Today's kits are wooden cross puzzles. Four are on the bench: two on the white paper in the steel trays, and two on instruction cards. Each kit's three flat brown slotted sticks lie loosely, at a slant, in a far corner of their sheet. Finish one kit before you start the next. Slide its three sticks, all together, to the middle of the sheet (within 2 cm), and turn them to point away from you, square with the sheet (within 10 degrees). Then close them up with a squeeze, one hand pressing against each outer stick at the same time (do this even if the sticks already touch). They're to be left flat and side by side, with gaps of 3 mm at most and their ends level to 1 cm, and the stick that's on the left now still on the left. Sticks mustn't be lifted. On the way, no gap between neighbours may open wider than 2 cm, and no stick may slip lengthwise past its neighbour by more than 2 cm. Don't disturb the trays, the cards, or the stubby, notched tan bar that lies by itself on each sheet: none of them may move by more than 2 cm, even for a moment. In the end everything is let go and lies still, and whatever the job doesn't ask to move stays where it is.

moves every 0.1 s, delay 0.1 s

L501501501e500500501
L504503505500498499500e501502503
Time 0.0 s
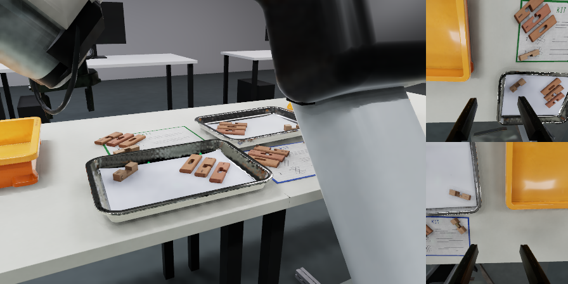C520 R604545486499599516591494542066e632504422 L427548412499599510585495552065e446505347

L508507510501495498500e502504508
L513510516501494496500e503506511
L517512520500493495500e503507516
L521514525500491495500e504509519
L526516529501490495500e506510522
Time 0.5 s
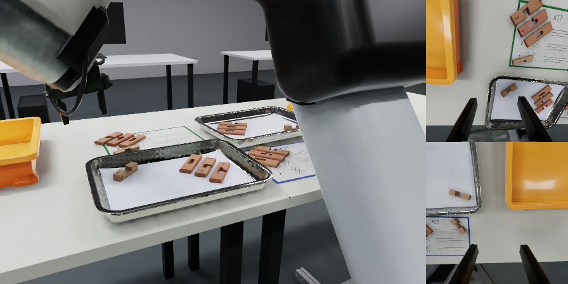C520 R604545486499599516591494542066e632504422 L434553420505599511577490563065e448507353

L530516532500489494500e507510524
L534516535499489494500e508509528
L538515538500489495500e509508531
L542515538499489496500e510507531
L545514538499489496500e511506534
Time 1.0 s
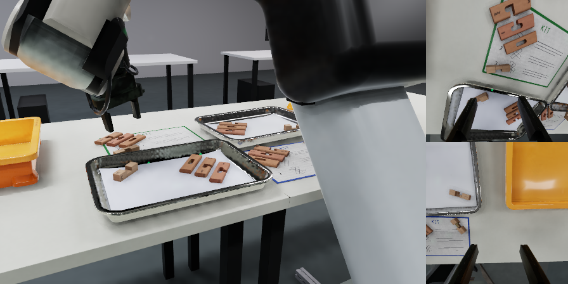C520 R604545486499599516591494542066e632504422 L452562437511599511559484579065e452512367

L548511539499489497500e513504536
L549509538499490499500e514502537
L550507537499491500500e514500537
L549505534500491501500e515498536
L547503532501491503500e516496535
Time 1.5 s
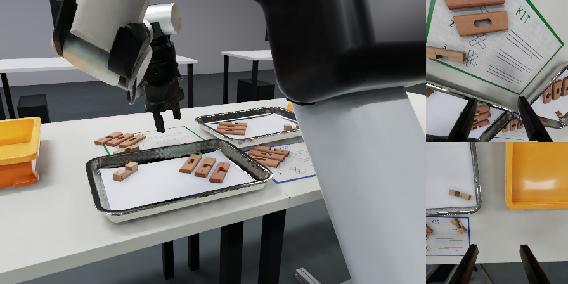C520 R604545486499599516591494542066e632504422 L474567454511599512543485589065e458513383

L546502530501492504500e517494534
L543501528502493504500e517493533
L540499526504493505500e517492530
L536498523505493506500e517491528
L533497521506494506500e516490526
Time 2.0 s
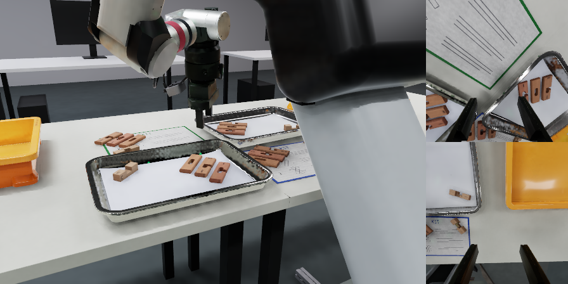C520 R604545486499599516591494542066e632504422 L496568468502599516528484595065e466510399

L529496520506495506500e516489523
L525496518507496506500e515490521
L521495517507496505500e514490518
L517496514507497505500e512491515
L514495513506497504500e511492512
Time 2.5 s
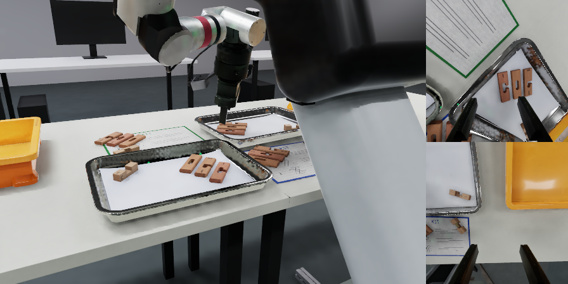C520 R604545486499599516591494542066e632504422 L509566477490596527519475595065e474505410

L511496510505498503500e509493510
L508497508504498502500e506495507
L504498504503499502500e504497504
L502499502e502499501
hold
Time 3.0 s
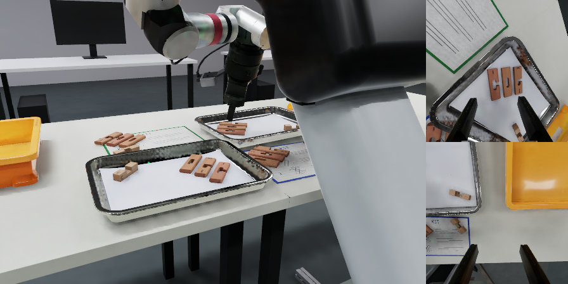C520 R604545486499599516591494542066e632504422 L513565481485593533517469594065e477502413

hold
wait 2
R496502501500501501500e498501502
R485508505498502504500e494504508
R469516509496504507500e487507516
R453521512494506510500e480510523
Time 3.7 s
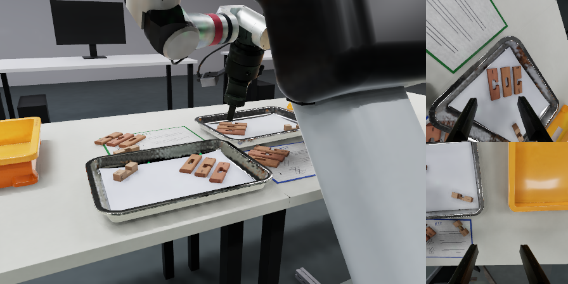C520 R598548488495599513592500538066e628506426 L513565481485593534517469593065e477502413

R439525513492508511500e473511529
R429526512490508511500e468510535
R421526510489508509500e462507539
R417523509489508506500e458503541
R417520506490507503500e454498542
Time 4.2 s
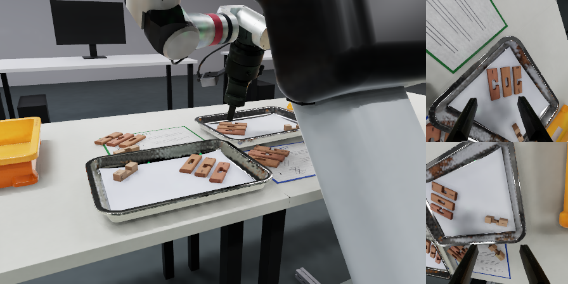C520 R562562493479598498596521520066e612509442 L513565481485593534517469593065e477502414

R423517505491508499500e452492541
R432514505494509495500e452487538
R442510508498509492500e453482535
R453507512501509491500e455478531
R464503518504510490500e458476526
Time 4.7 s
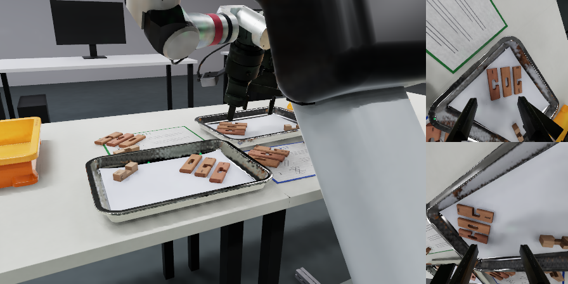C520 R530569497487599493599513500066e589503461 L513565481484593534517469594065e477502414

R473499522506511491500e462475521
R482495525507510492500e468476517
R489494524508509493500e474479512
R492494520507507495500e481484508
R496496512504503497500e488490504
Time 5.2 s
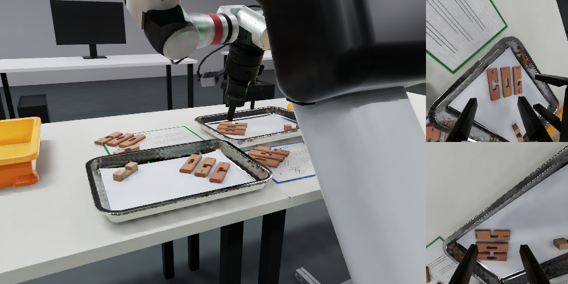C520 R521568509501600505598500482066e575493469 L513565481485593534517469593065e477502414

R499498505e495496502
hold
hold
hold
hold
R499504500500501500463 L501503500500501499462
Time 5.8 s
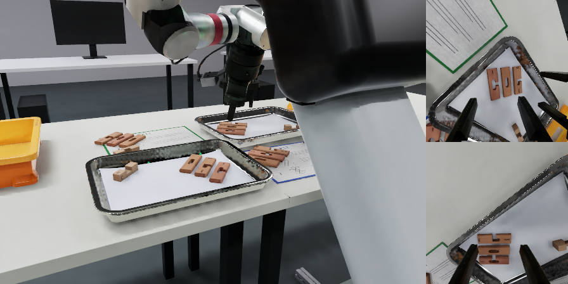C520 R521567510502600507598500482066e572491470 L513565481485593534517469593065e477502413

R499508500499501500463 L501507500501501498462
R500509499499500500476 L500510499502501498476
R501509500499499500495 L499510498502500499495
R501509500 L499509498502500499500e492497501
R500509500 L499510499e493495504
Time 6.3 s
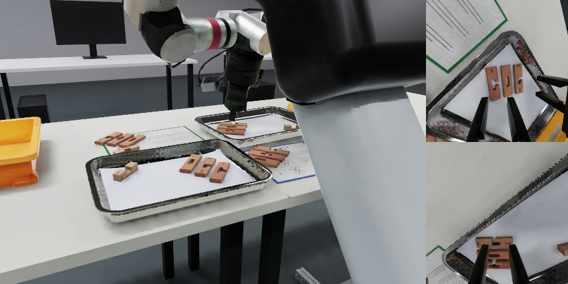C520 R521571510502600505598499481029e570491469 L514568481488592537518466592028e476504412

R499508499 L497508501
R500508499 L498508500
R501507500 L499507500
R501507500 L499507500
R500506500 L499507500
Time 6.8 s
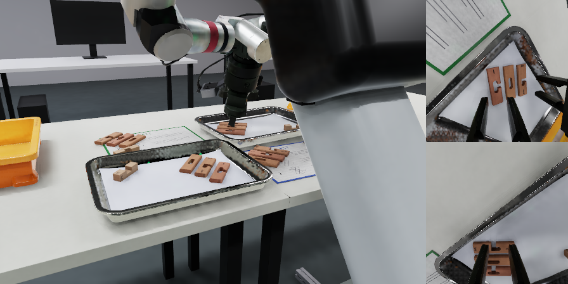C520 R521575510501600505598500481029e568492468 L514572481489592538518465592028e475502413

R500505500 L499507499e498495505
R500504501 L499506499e497494506
R500504501 L496504501
R500504500 L497504500
R500503500 L498504500
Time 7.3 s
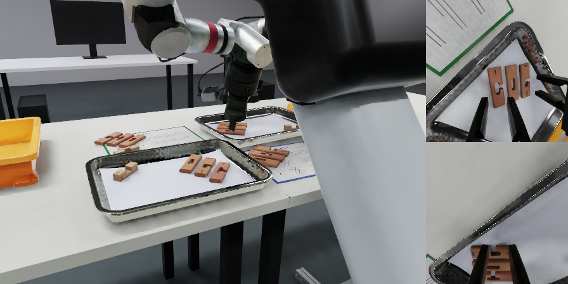C520 R521577510501600505598500481029e567492467 L514575481489592538518465592028e475501414

R500503500 L498504500
R500502500 L499504499
R500502500 L499504499e498496504
L499504499e498495505
R500502501 L497502502
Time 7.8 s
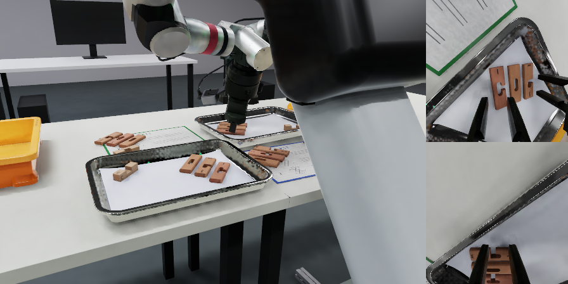C520 R521579510501600505598499481029e566492467 L515576481489592537518465592028e475501415

L497502501
R500501500 L498503500
R500502500 L499503500
R500502500 L499503500
R501502500 L499503499
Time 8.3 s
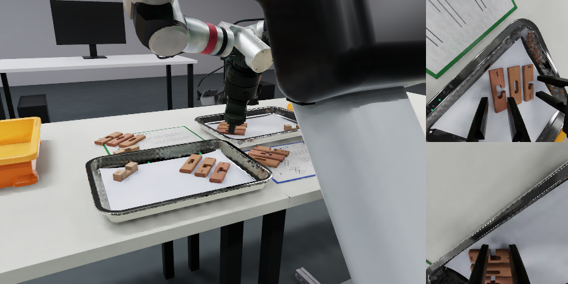C520 R521580510501600505598499481029e565492466 L514577481489592538518465592028e475500415

L499504499
R500501500 L499503499e499495504
L499502500e498495505
L497500502
L498500500
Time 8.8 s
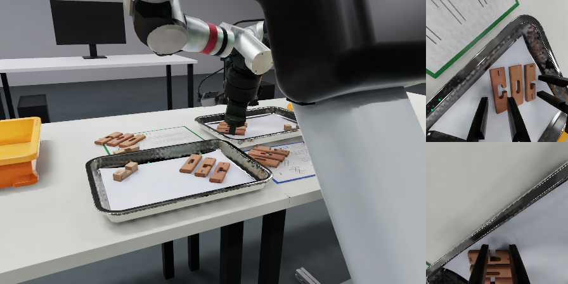C520 R521580510502600505598499481029e565492466 L514578481489592537518465592028e475499416

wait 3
R500502500 L499502500
R500503500 L499502500
hold
L501502500
R500501500 L501503500
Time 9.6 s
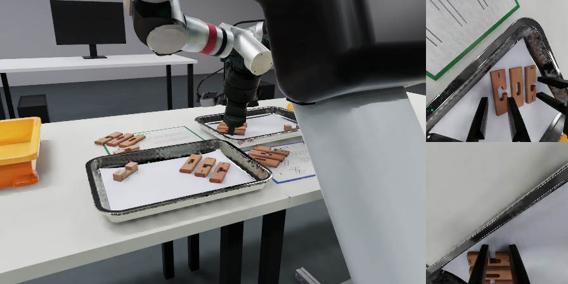C520 R521581510502600505598499482029e564492466 L514579481488592537518465592028e475499416

L500502500
R500502500 L500502500
R500503500 L500502500e500496504
Le499495505
R500500500 L500500500
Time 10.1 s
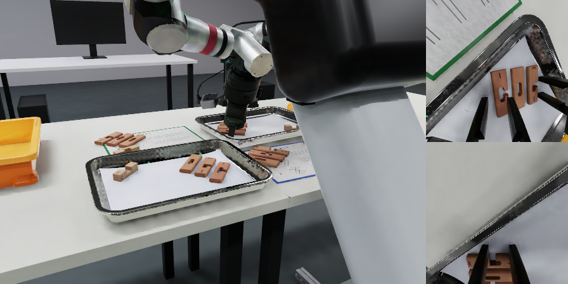C520 R521582510502600505598499482029e563492466 L514580481489592537518465592028e475499417

hold
hold
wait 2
L500498500
L500496501
R500500498499500500500 L500497503
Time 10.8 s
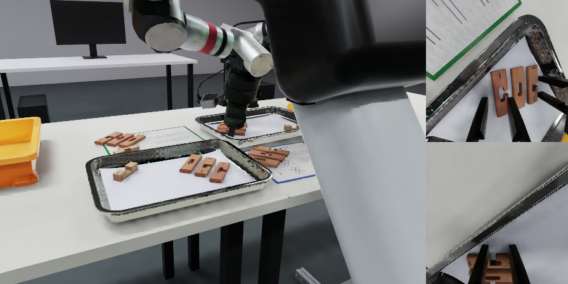C520 R521582510502600505598499482029e563492466 L514579481488592537518465592028e475498417

R500500496 L501498505
R499501495498501500500 L502499506
R500502495 L503499505
R499501495 L502499504
R499500495499500501500 L502499504
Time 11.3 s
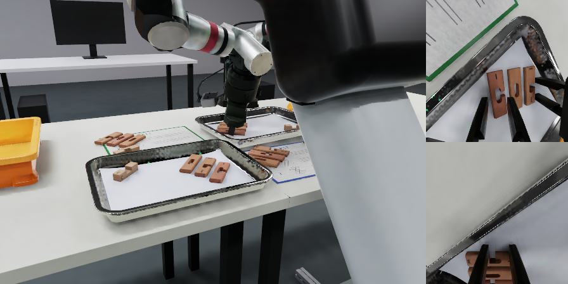C520 R520582508502600503598499481029e563492466 L514579482488592537518465592028e476497418

R501501496 L502499504e502494506
R500501497 L502499504e502494506
R499501497498501500500 L501498504
R500501497 L501499503
R499500497 L502500503
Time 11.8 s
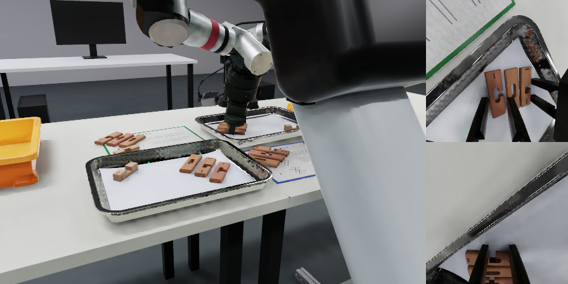C520 R520582507501600501598499481029e564493465 L514579484488592537518465592028e477496420

R499500497 L501500502
R501501498 L502499502
R501501498499500500500 L502499503
R500501497 L502499503
R500501497 L502499503
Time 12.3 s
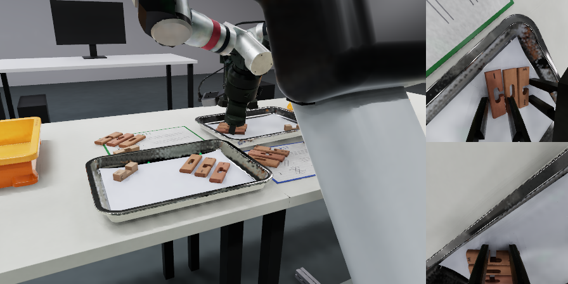C520 R520582506501600501598499482029e564493465 L514579485488592537518465592028e478495420

R499500497 L502498503
R500501496 L502498503e501494505
R500501496 L502497504e502494505
R500501496 L501497505
R500501496 L502498504
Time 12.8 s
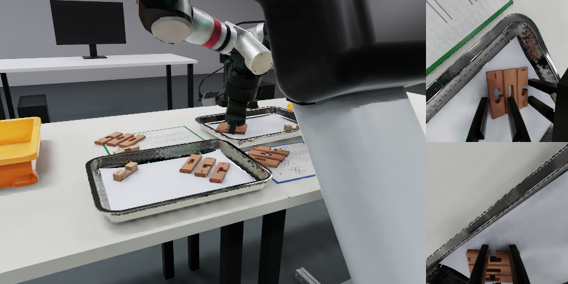C520 R520581505501600501598499481029e565493465 L514579485488592537517466592028e479494421

R500502496 L503498503
R500502496 L503497503
R500502496 L503497503
R500502497 L502497503
R499502497 L502497503
R499502497 L502498503
R498501497 L502498503
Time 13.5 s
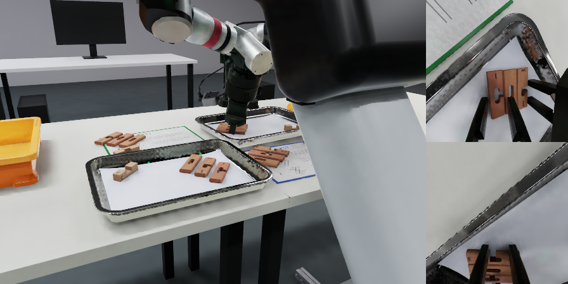C520 R520582505501600501598499481029e566494465 L515579485488592536518466592029e479494421

R498501497 L502498503
R501500497499502501500 L503497503501503499500
R503500496499504501500 L504497504501505499500
R508500496499508500500 L506497504501508500500
R512501496499511500500 L508497504501511500500
R511501496499510501500 L508497505501511499500
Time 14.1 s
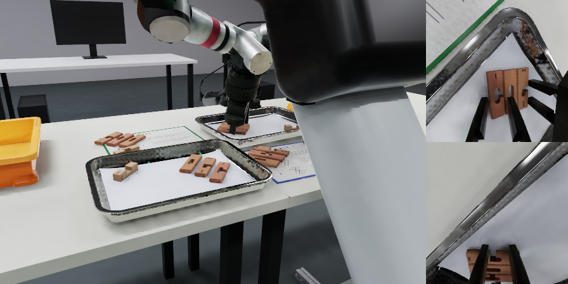C520 R523581505501600500596499473029e569495466 L516579485491592537525466591029e478494421

R511501496499510501500 L508497505501511499500
R512501496500511500500 L509497505501512500500
R511501496500509500500 L509497504501511499500
R510500496499510501500 L508497505501511499500
R512500496499512501500 L509497505501512500500
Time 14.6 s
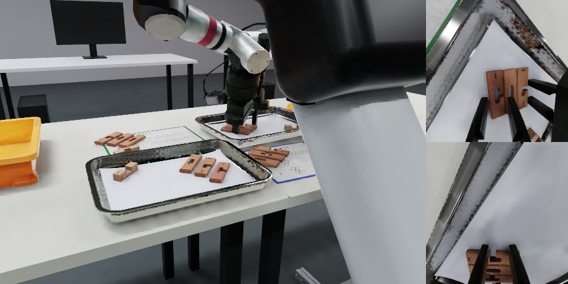C520 R530581504501600500588499453029e578498465 L519579486500593538544466583029e476493422

R510501497500510501500 L509497505501510499500
R510501497500510500500 L509498505501510499500
R511500496499512500500 L509498505501512499500
R509500496499509501500 L509497504501510499500
R509500496500509501500 L509497505501510499500
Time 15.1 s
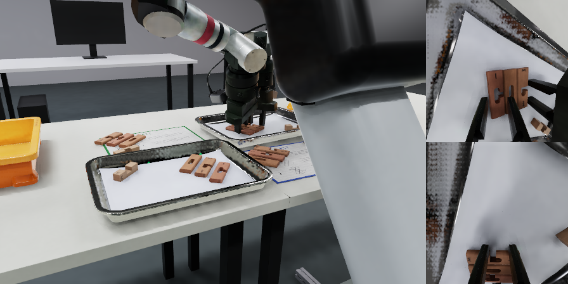C520 R536582503501600500578499438029e584500464 L522579487506593537558466574029e476491423

R511500496500512501500 L510498505501513500500
R509500496500510501500 L509497505501510499500
R510500496500510500500 L510497505501510499500
R511500496500512500500 L511498505501513499500
R509500497500509500500 L510498504501510499500
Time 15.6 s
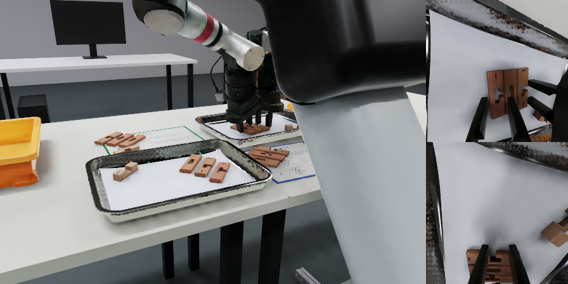C520 R541582501501600500565499424029e590502463 L525579489514592536572466561029e477490424

R509500497500510501500 L510498504500510499500
R511500496500513501500 L512498505500514500500
R509500497500509500500 L511497505501509499500
R505500498500505500500 L508497503501505499500
R503500498500505501500 L507497503501505499500
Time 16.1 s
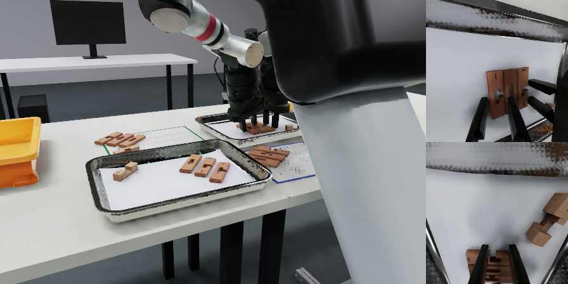C520 R546582499501600500550499413029e595503460 L528579490520593532582466546029e480489425

R501500499500503501500 L507497503501503499500
R499501499 L507497503
R498501499 L507497502
R497501499 L507497502
R497500499 L506497502
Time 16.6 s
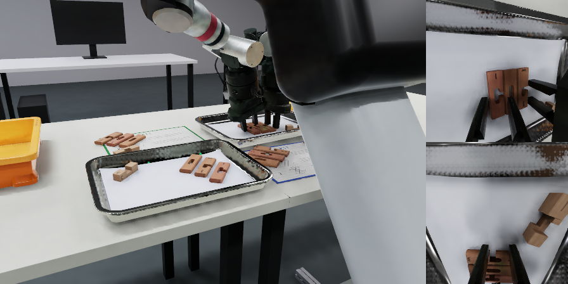C520 R547582499501600500547499412029e596503460 L529579491520593532583467545029e480489425

R497500499 L506497502
R499500500 L504498500
R501500501 L502498499
R504500502 L500498498
R506499503 L498498498
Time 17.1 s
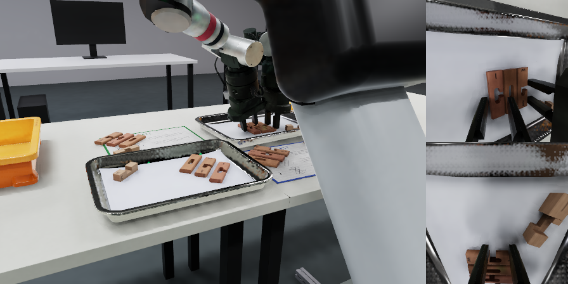C520 R547582499500600499548499412029e597503460 L529579491521592532583466544029e479489425

R505487503 L497480498
R503476503 L498461498
R503471504 L499449502
R504471504 L499449502
R503471504 L499450502
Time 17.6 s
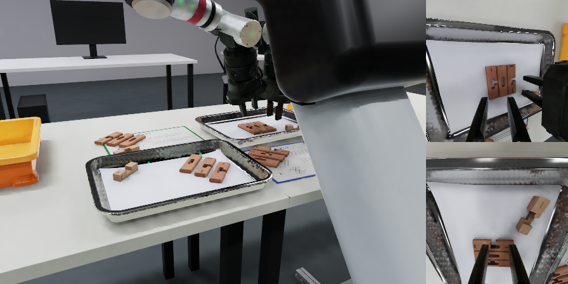C520 R549573499500600499548499412029e600501461 L527564489521592532583466544028e470482427

R502470504 L500449502
R501482504 L500469502
R501494503e503494505 L501489502
R502499501e502495504
R501499502
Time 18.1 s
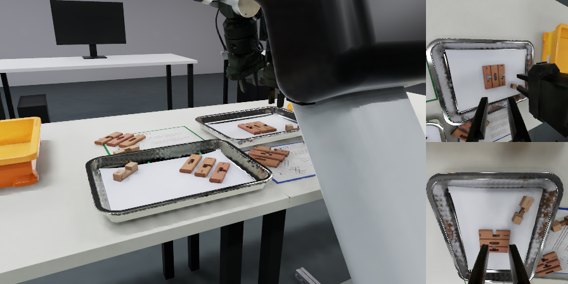C520 R549564500500600499547499412029e602498464 L527549490521592533583465544028e465474429

R500499502
R500499502
R501499502
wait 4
L500505494499499500500e499504498
L499519477496498501500e497514493
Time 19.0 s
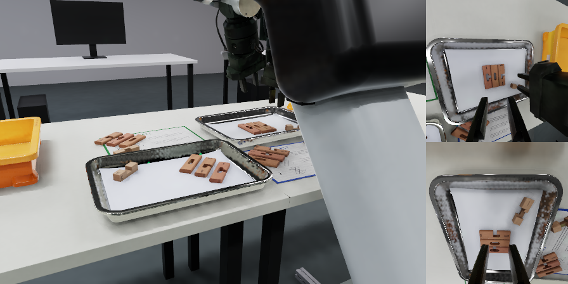C520 R550564500500600499548500412029e603498464 L527549489521592532583465544028e464476428

L498535455492496502500e494528486
L499544436490494503500e493539477
L503543425491491502500e493546469
L507536420493488500500e494548462
L509525421494485498500e496547455
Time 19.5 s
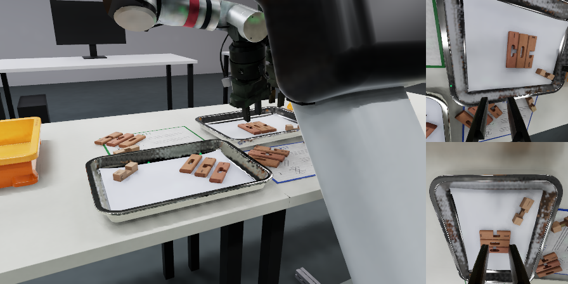C520 R550564500500600499548500412029e603498464 L528566462514596523577474558028e462491418

L510514427496483496500e498543452
L510504437497482495500e501537452
L508497449498482495500e502529456
L505494464499484495500e503520465
L503495479499491497500e502511478
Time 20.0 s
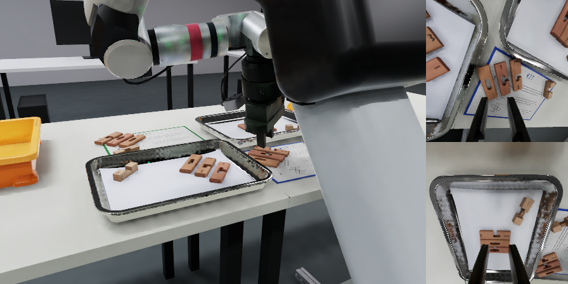C520 R550564500500600499548500412029e603498464 L532569431513596524553473580028e462509397

L500498491499497499500e501504491
L500500498
hold
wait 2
R498501495501498499500e500500500
R494505483502492498500e502501498
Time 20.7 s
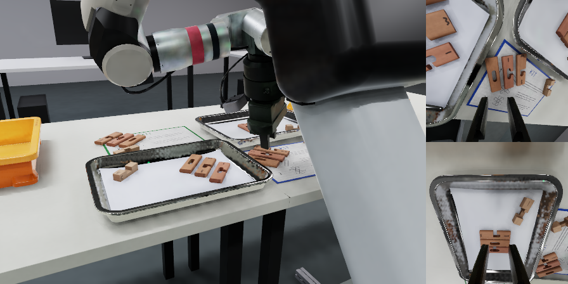C520 R549564500500600500548500412029e603498464 L532568427514596523549473583028e462512392

R490509464503484497500e504503496
R489513445503478497500e508504493
R491515429501475498500e510505492
R496513420498475499500e510504492
R501510420496477501500e510503492
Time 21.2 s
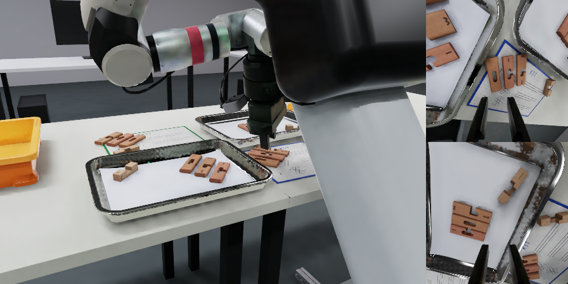C520 R544569476502600504573501432029e606499462 L532568427514596523549473583028e462512392

R504505433496482501500e509502493
R505502456497489501500e505502496
R503501482499495500500e503501498
R502501496
R501501498
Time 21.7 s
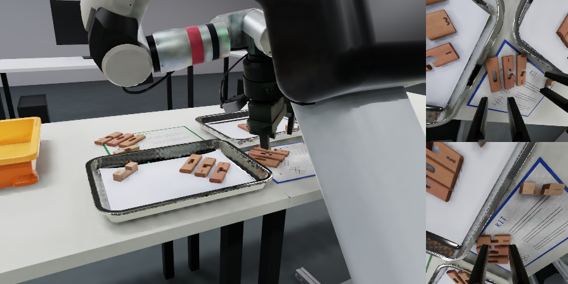C520 R545570453500600500586500450029e609500459 L532568427514596523549473583028e462512392

hold
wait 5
R500504500 L500504500
R500508500 L500508500
R500510500 L500510499
R500510500 L500510499
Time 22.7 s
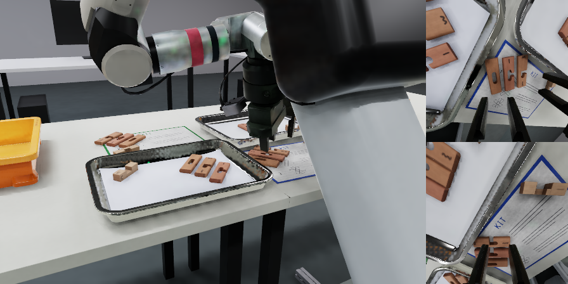C520 R545573452501600500587499450029e609501459 L532570428514596524548472583028e462512391

R500510500 L500510499
R500509500 L499510499
R500509500 L499510499
R499510500 L499510499
R500508500 L500508498
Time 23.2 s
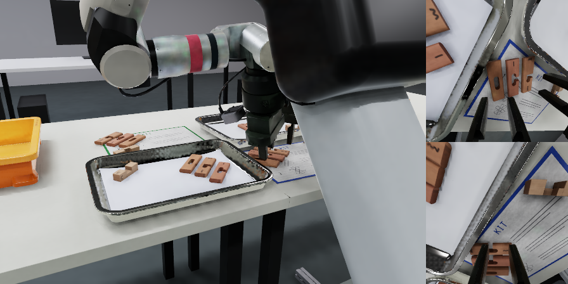C520 R545577453501600500587499450029e609502457 L532575428514596524548472583028e462512390

R500507500 L500507498
R500507500 L501507499
R499507499 L501507499
R499505499 L501505499
R499504499499500501500 L501504500
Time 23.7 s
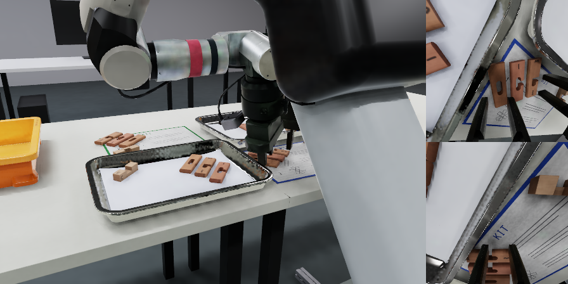C520 R545581452501600500587499450029e608503456 L531579428514596524548473583028e462513390

R498504498 L501504501
R499503499 L502502501
R498501498498500501500 L502501502
R498500498 L502500503
R498500499 L501499504
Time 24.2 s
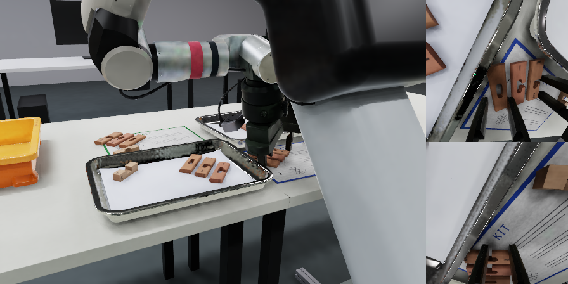C520 R545582451500600498587499451029e608503456 L531580429514596523548473583028e463513390

R498500500499501501500 L501499503
R498500500 L501500503
R498500500 L502499503
R498500499499500501500 L502499503
R497500499 L501499503
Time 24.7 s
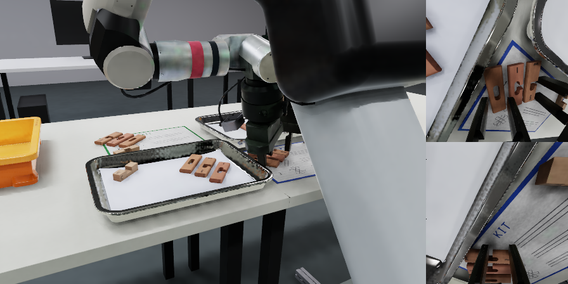C520 R544582450499600497587499450029e608504456 L532580430514596523548473583028e463513391

R498500499499501501500 L501499503
R497499499 L501499503
R498499500 L501499502
R498499500499500501500 L501499502
R498499499 L502500503
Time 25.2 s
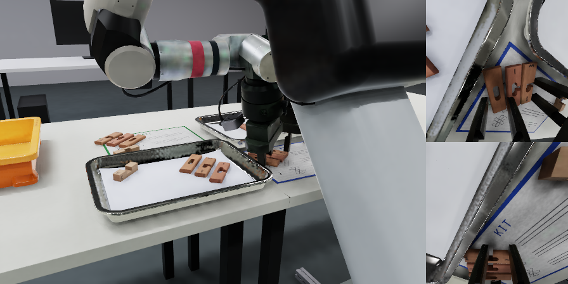C520 R543582449498600495587500450029e608504456 L532580431514596523548473583028e463513391

R498499499499501501500 L502500503
R498500499 L502499502
R497500499 L502498502
R497499499 L503498503
R497499498 L503498503
